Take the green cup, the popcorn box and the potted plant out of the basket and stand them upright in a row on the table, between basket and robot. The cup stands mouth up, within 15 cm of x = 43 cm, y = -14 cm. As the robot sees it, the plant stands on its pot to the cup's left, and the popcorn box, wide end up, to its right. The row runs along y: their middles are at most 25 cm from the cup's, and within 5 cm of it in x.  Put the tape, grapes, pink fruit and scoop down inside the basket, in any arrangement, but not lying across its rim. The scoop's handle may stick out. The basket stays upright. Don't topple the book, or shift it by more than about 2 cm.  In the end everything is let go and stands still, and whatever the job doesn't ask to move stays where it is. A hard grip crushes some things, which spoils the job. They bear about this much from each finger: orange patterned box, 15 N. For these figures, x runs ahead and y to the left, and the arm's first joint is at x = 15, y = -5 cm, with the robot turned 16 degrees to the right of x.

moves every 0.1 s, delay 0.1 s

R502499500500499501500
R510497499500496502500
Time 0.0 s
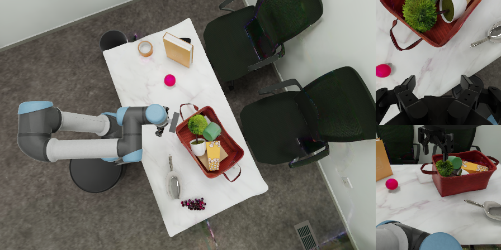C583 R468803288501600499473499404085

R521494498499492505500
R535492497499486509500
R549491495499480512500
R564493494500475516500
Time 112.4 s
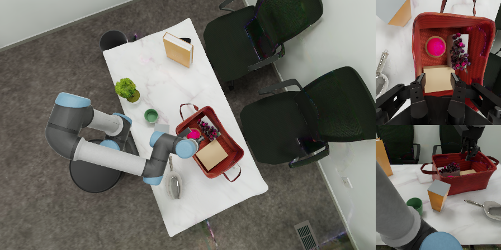C583 R505814259516598510580481557048

R491492494
R496496497
R499497499
hold
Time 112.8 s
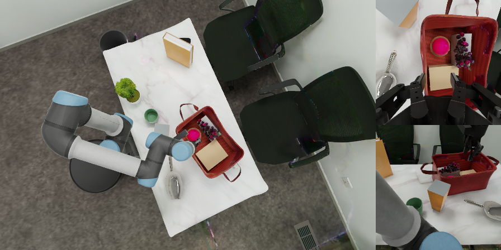C583 R503812258516598509581482556048

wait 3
R495512488499504501500
R478542458498515505500
R452578426497528510500
R454573432497526509500
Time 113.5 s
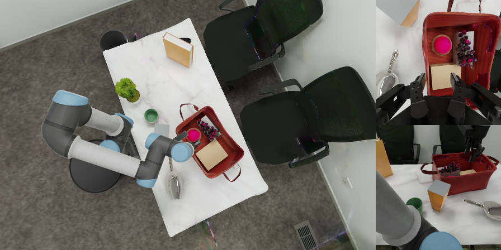C583 R501815254515599508583483553048

R431593420496534512500
R444571442497526509500
R430578443497529511500
R435567455498526510500
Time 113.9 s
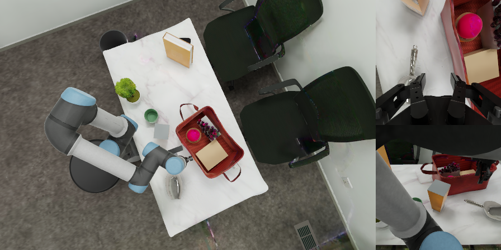C583 R486837235506600502596493529048

R449550469499519508500
R465533481499513505500
R480519491500507503500
R490510496500504501500
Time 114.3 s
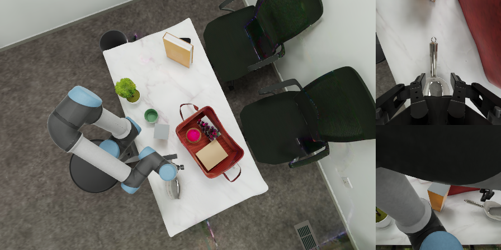C583 R474848228500600500599500514048

R495505499
R498503500
R499502500
hold
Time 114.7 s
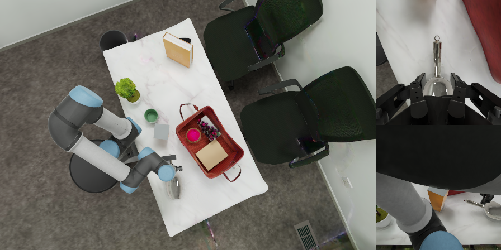C583 R473849227500600500599500512048

hold
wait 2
R500505501
R499511502500501500500
R498514502
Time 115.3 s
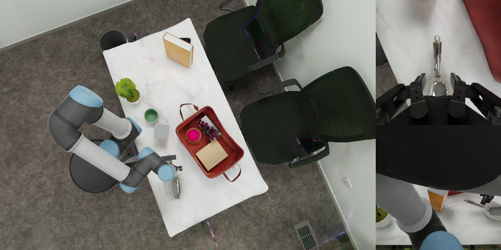C583 R473850227500600500599500511048

R498519502
R499521502
R499523501
R500524501
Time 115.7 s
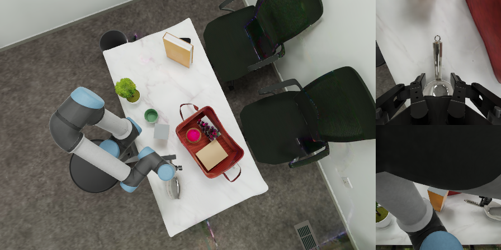C583 R473854227500600500599500510048

R500524501
R500522501
R500520501
R500516501
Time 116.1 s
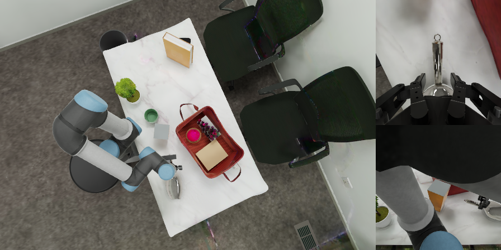C583 R473860227500600500599500510048

R500513501
R500508501
R500505501
R500503501500500500460
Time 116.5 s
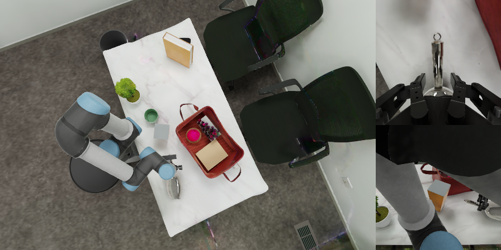C583 R473862227500600500599500510048

R500502501500500500460
R500501501500500500460
hold
R500500501500500501463
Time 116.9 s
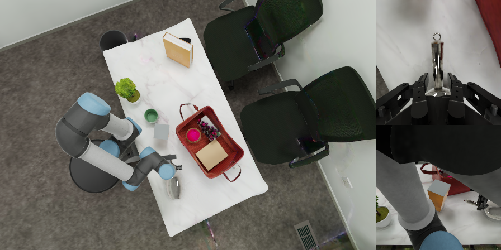C583 R473863228500600500599500510022

R500500501500500501478
R500500500500500501482
R500500500500500500482
R500500499500500500482
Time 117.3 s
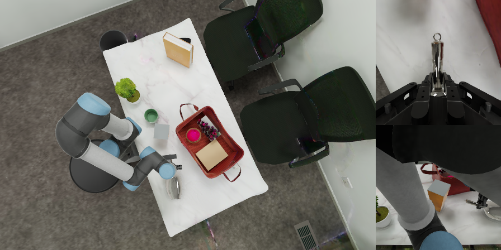C583 R473863228500600500599500510018

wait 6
R500489500
R500478500
R501458502500499500490
R502440503500498500490
R507427511500492500490
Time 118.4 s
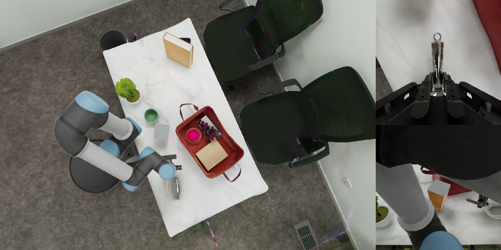C583 R472859228499600500599501510018

R512419519500487500490
R519418530500482499490
R516437526500485499490
R520439532500483499490
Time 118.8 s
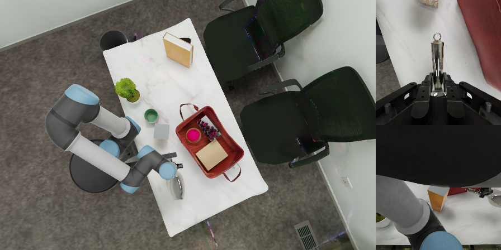C583 R476839232499600500598500521018

R524441539500481500490
R529439546500478500490
R534437553500476500490
R527452543500481500490
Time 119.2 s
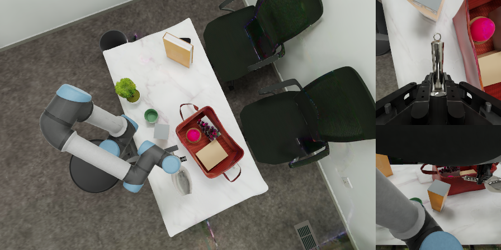C583 R482825241500600501593500536018

R528452546500480500490
R530453549500480500490
R534450555500478500490
R538448561500476499490
